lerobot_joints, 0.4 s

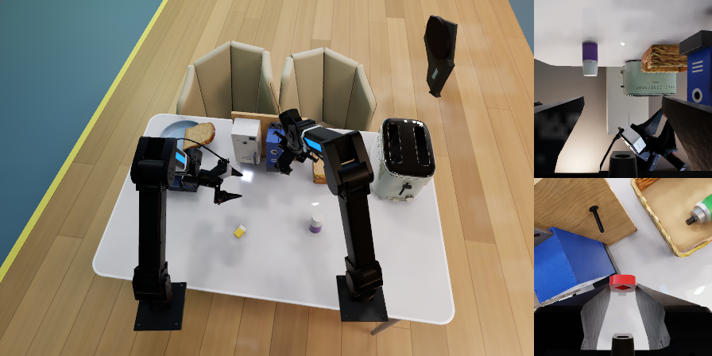R joints 21 122 88 -29 8 -124, 483 -133 205, 42 -2 -91, -58 -78 -25, 28. L joints -4 141 76 -16 67 81, 386 70 151, -4 -91 -41, 100 -4 1, 83. Camera -191 -28 1101, 54 0 -84, -4 -100 -3
{"right_j1.pos": 21.3, "right_j2.pos": 122.1, "right_j3.pos": 87.8, "right_j4.pos": -28.7, "right_j5.pos": 7.7, "right_j6.pos": -124.0, "right_grip.pos": 33, "left_j1.pos": -4.3, "left_j2.pos": 140.6, "left_j3.pos": 76.5, "left_j4.pos": -15.9, "left_j5.pos": 67.3, "left_j6.pos": 81.2, "left_grip.pos": 99}

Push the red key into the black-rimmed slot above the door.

{"right_j1.pos": 20.2, "right_j2.pos": 121.7, "right_j3.pos": 90.4, "right_j4.pos": -34.6, "right_j5.pos": -1.4, "right_j6.pos": -107.2, "right_grip.pos": 0, "left_j1.pos": -4.3, "left_j2.pos": 140.6, "left_j3.pos": 76.5, "left_j4.pos": -15.9, "left_j5.pos": 67.3, "left_j6.pos": 81.2, "left_grip.pos": 100}
